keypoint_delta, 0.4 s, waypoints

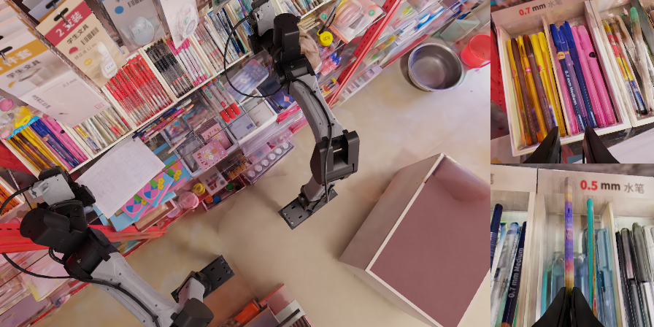R 16 724 588, -52 26 82, 83 -9 55, 5. L -450 702 123, -49 36 80, 87 19 45, 18. Camera 802, 0 98 22, 100 0 0

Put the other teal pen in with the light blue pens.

R501504503511497509503497503 L500500500496499498504500502
